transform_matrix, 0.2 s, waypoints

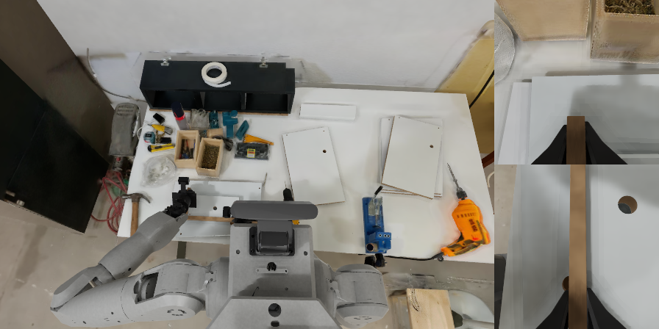R 299 122 77, 3 57 -82, 100 -3 1, 14. L 422 331 71, 68 -2 -73, -3 -100 0, 14. Camera -25 47 1440, 39 2 -92, 2 -100 -1
right matrix: 0.019 0.999 0.027 0.299 0.820 -0.031 0.572 0.122 0.572 0.012 -0.820 0.077; gripper: 0.014
left matrix: 0.731 -0.030 0.682 0.422 -0.024 -1.000 -0.019 0.331 0.682 -0.003 -0.732 0.071; gripper: 0.014

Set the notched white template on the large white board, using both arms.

right matrix: 0.018 1.000 0.020 0.294 0.818 -0.026 0.575 0.122 0.575 0.006 -0.818 0.070; gripper: 0.000
left matrix: 0.732 -0.028 0.681 0.421 -0.023 -1.000 -0.016 0.332 0.681 -0.004 -0.733 0.067; gripper: 0.000
